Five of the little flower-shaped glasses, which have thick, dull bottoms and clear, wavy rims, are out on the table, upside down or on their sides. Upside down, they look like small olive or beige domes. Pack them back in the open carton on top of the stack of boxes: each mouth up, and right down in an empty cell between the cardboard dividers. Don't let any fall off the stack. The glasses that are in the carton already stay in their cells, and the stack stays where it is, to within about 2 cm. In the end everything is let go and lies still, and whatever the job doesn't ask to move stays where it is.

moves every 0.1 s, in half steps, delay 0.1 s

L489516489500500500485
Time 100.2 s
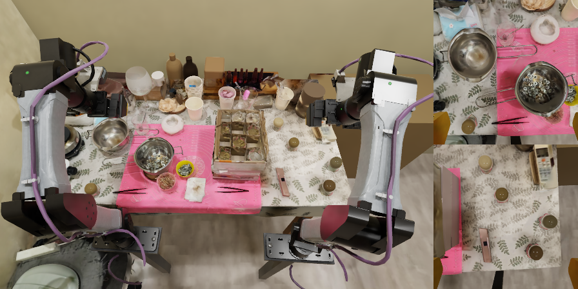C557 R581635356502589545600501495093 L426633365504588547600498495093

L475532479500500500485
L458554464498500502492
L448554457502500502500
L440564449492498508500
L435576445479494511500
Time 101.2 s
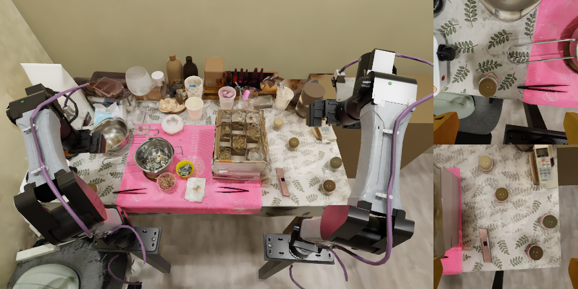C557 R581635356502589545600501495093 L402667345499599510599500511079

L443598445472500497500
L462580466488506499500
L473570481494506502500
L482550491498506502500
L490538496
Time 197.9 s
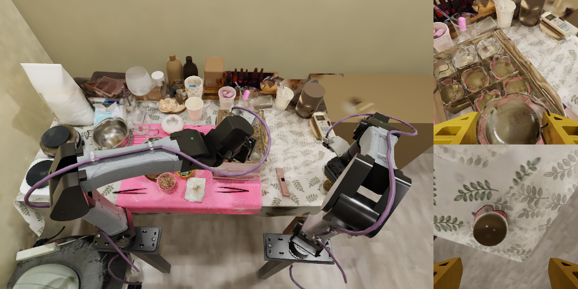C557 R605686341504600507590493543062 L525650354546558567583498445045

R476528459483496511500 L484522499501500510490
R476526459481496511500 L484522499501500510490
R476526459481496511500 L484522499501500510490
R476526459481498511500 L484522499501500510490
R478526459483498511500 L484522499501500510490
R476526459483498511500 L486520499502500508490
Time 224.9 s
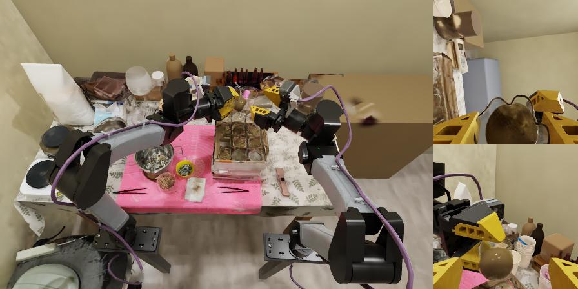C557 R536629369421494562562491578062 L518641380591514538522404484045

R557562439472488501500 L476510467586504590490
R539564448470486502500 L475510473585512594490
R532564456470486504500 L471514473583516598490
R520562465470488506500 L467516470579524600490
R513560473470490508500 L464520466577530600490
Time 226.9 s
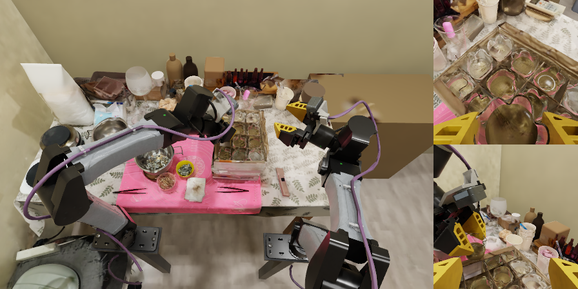C557 R547631359419498558558492581062 L514654368563562547561498421045

R502538500478498507500 L491488490506504498490
R502538500480498507500 L491488490506504498490
R502538500480498507500 L491488490506504498490
R502536500480498507500 L491488490506504496490
R502536500480498507500 L491490490506502498490
R502536500480498507500 L490490492506502498490
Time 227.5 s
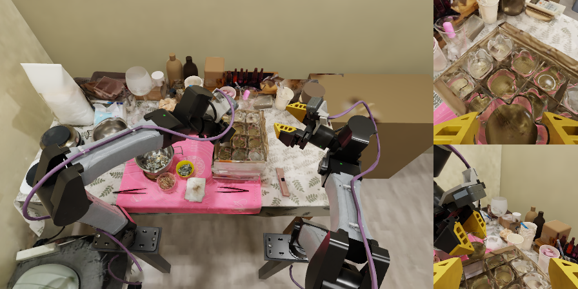C557 R547632359419498558558493581062 L513654368563562547561498420045

R502534500482498507500 L492490494506502498490
R502534500482498507500 L492492494
R502532500482500507500 L492492494
R502528502484500505500 L492492494
R502528502484500505500 L494490494
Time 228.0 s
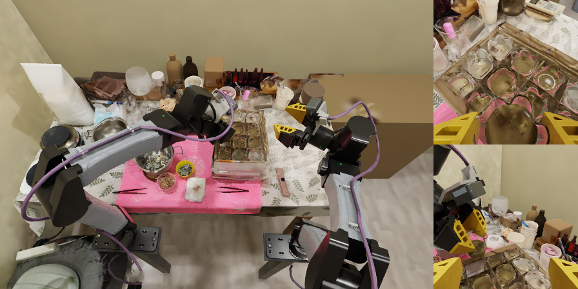C557 R547633359418499558558495581062 L513654368563562547560499420045

R502528502484500505500 L494490494
R502526502486500505500 L494490496
R502524502486500505500 L496494496
R502524502488500505500 L496496496
R502524502488500505500 L496496496
R502524502488500505500 L496496496
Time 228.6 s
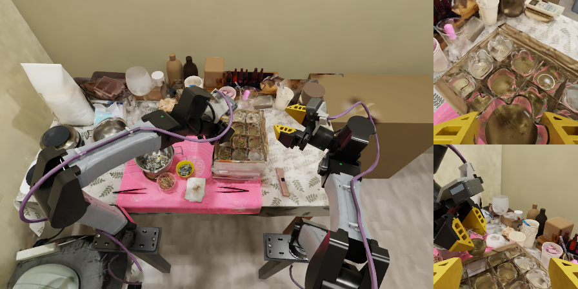C557 R547633359418499558558496581062 L513654368564561547560499420045

R502522502488500505500 L496496496
R502520502488500505500 L498494498
R502520502488500505500 L498496498
R502520502488500505500 L498496498
R502520502488500503500 L498496498
R502520502488500503500 L498496498
R502520502488500503500 L498496498
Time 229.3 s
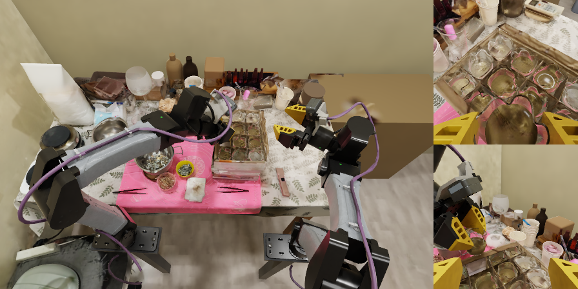C557 R547634359418500558558498582062 L513653367564560548560500420045

R502518502490500503500 L498496498
R502516502492500504500
R502516502492500504500
R502516502492500504500
R502514502492500504500
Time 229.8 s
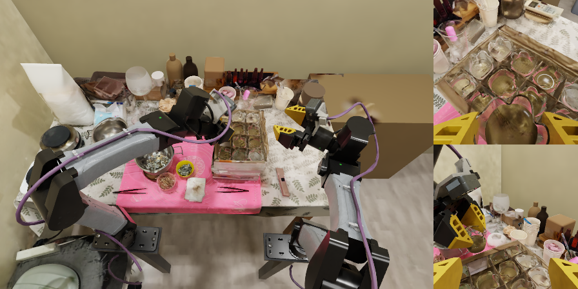C557 R547634359418500558558498582062 L512653367564560548560500420045

R502514502492500504500
R502514502492500504500
R502514502492500504500 L500524504
R502514502492500504500 L500546506
R502514502494500504500 L500560506
R502510500494500502500 L502554506
R500504500 L505540510
L507524510
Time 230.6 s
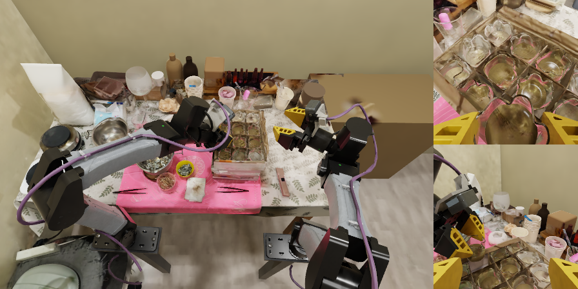C557 R547636359419501558558502581062 L511662366564560548560500420045

L507526510
L507530510
L504536508
L504538508
R500496500 L504540508
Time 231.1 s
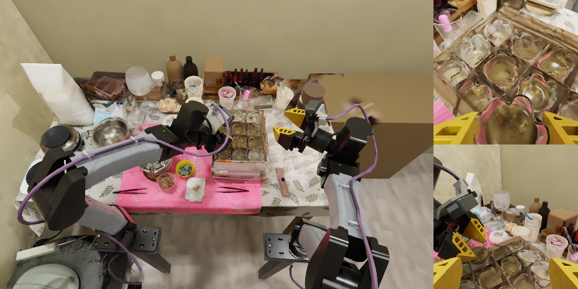C557 R547637359419501558558504581062 L512664366565558549560501420045

R500494500 L506542508
R500492500 L504542508494500504490
R500492500 L504538508494500504490
R500492500 L504530508494500504490
R500492500 L504528506496500504490
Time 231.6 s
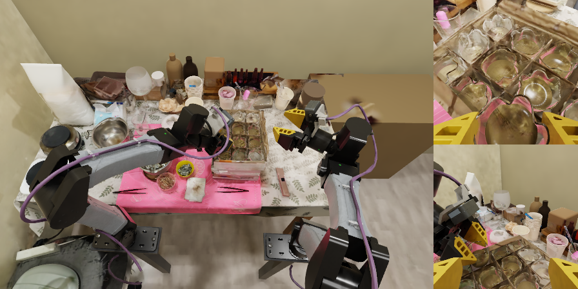C557 R547637359419501558558504581062 L512666367565557549560501420044

R500492500 L504528506494500504490
R500492500 L502528506494500504490
R500492500 L502528506494500504490
R500492500 L502530504494500504490
R500492500 L502530504494500506490
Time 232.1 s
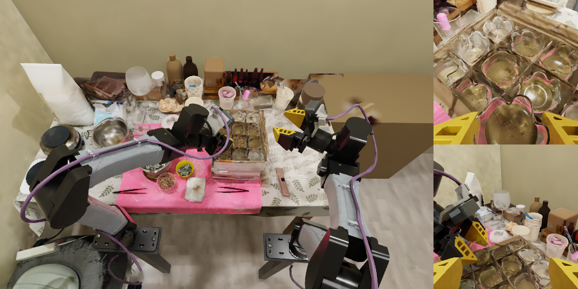C557 R547637359419501558558503581062 L512666367566557549560501420045

R500496500 L502530504494500506490
L502528504494500506490
L502528504494500506490
L502528504494500506490
L502528506494500506490
L500528506494500506490
L500524504494500504490
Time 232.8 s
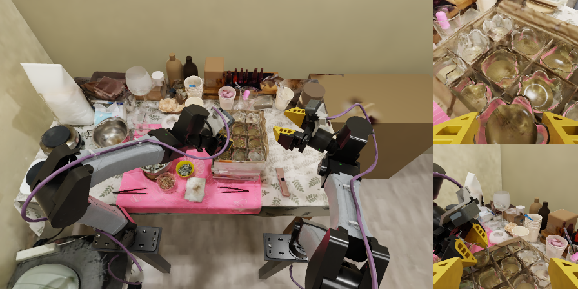C557 R547636359418501558558503581062 L512668367565558549559501420045

L502516502
L502516502
L502516502
L502516502
L502516502
L502514502
L502510502
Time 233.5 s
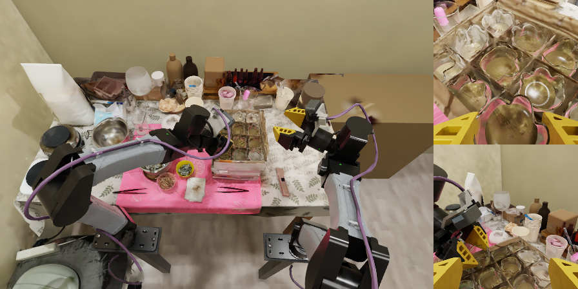C557 R547636359418501558558503581062 L512669367565559549560501420045

L502506500
hold
L500494500
L500494500
L500494500500500498514
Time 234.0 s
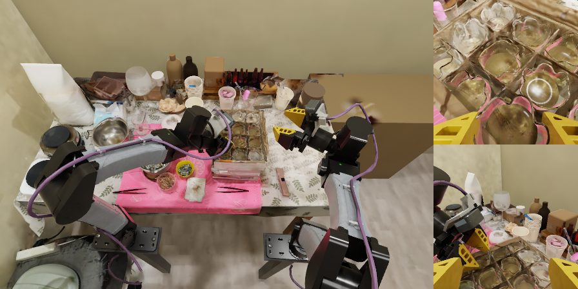C557 R547636359418501558558503581062 L512670367564560548560501420045

L500494500500500498512
L500494500500500498511
L500496498
hold
hold
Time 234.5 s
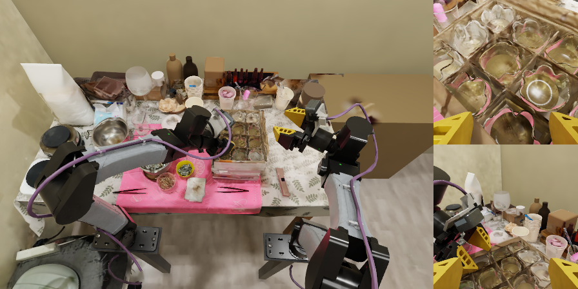C557 R547636359418501558558502581062 L512670367564560548560501420056

L498482498
L496466496
L490444492
L485420487
L467398474
L452388464
L438406455
L434428453
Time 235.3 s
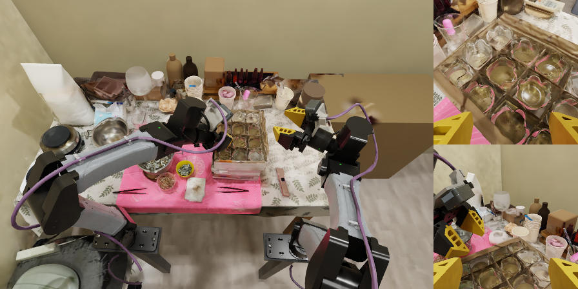C557 R547636359418501558558502581062 L509655364566557549560500420056

L438456455494500506500
L446470457494502508500
L458476468496502506500
L467476472
L475478481
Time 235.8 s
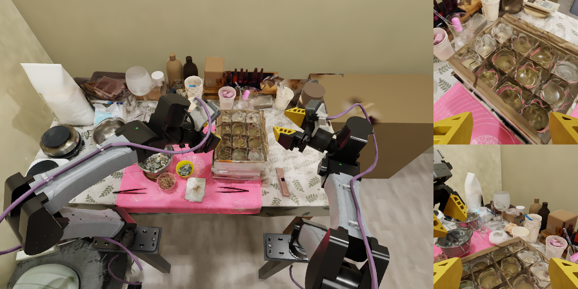C557 R547636359418501558558502581062 L501650359565559548560500420056

L481480485
L485480489
L487480489
L486478491
L486478491
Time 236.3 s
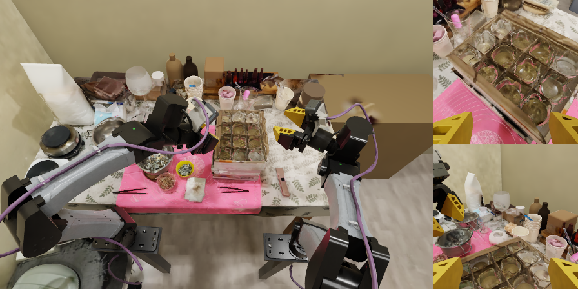C557 R547636359418501558558502581063 L500650358564560547560499420056

L486478491
L488478491
L488478491
L490478492
L492478494
L492480494
L492478496
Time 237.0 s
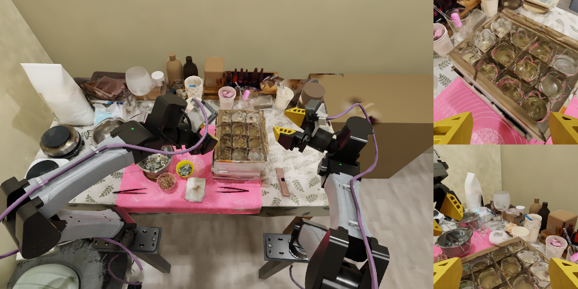C557 R547636359418501558558502581062 L500650358564560547560499420056

L492478496
L492478496
L492478496
L494480496
L494482496
L496490496
hold
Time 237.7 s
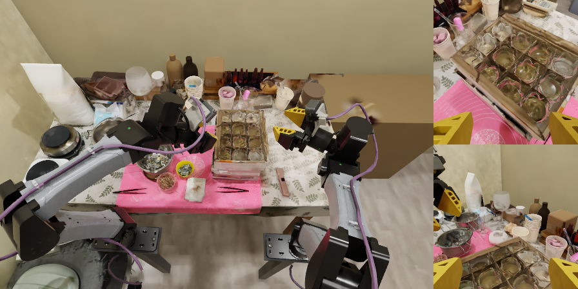C557 R547636359418501558558502581063 L499648357565559548559500420056

hold
hold
hold
hold
hold
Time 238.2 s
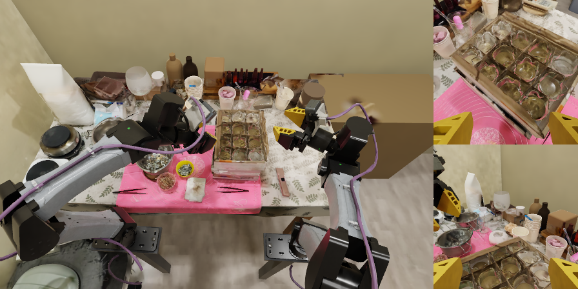C557 R547636359418501558558502581063 L499648357565560548559500420056

hold
hold
hold
hold
hold
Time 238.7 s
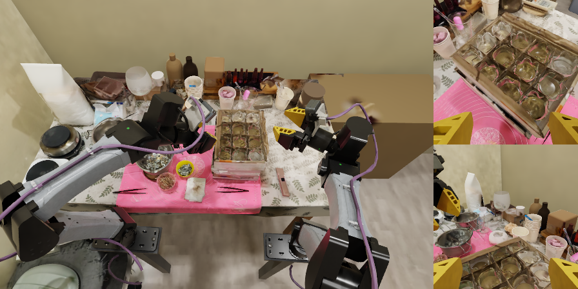C557 R547636359418501558558502581063 L499647357565560548559500420056

hold
hold
hold
